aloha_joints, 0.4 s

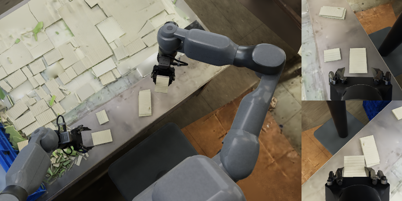R joints 29 28 -73 92 17 16 -84, 402 -251 107, -25 24 -94, 69 72 0, 60. L joints 129 53 -58 -94 -47 -10 40, 397 156 51, -18 -43 -88, -92 40 -1, 78. Camera 163 -12 1400, 16 -11 -98, -59 -81 0
[2.245, 0.924, -1.005, -1.642, -0.819, -0.182, 0.704, 0.87, 0.498, 0.495, -1.273, 1.598, 0.301, 0.287, -1.463, 0.67]

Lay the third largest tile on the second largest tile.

[2.288, 0.958, -1.018, -1.654, -0.822, -0.152, 0.654, 0.87, 0.498, 0.495, -1.273, 1.598, 0.301, 0.287, -1.464, 0.55]
